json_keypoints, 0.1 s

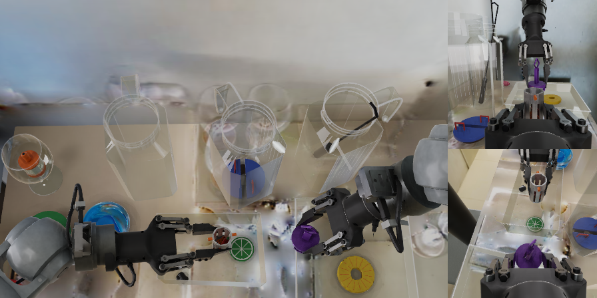R 331 -173 93, -9 49 -87, 98 18 0, 46. L 329 -39 99, 10 -98 -17, -100 -10 0, 31. Camera 115 -36 962, 40 -1 -92, -2 -100 0
{"right": {"points": [341.5, -231.9, 197.4, 298.6, -179.1, 93.2, 363.1, -167.6, 93.2]}, "left": {"points": [316.9, 78.4, 119.0, 303.3, -41.9, 98.9, 354.3, -36.8, 98.9]}}

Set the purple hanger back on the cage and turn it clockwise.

{"right": {"points": [338.3, -181.0, 235.4, 302.7, -126.7, 131.0, 355.3, -117.6, 131.4]}, "left": {"points": [316.8, 78.4, 118.8, 309.7, -41.2, 98.7, 347.8, -37.4, 98.8]}}
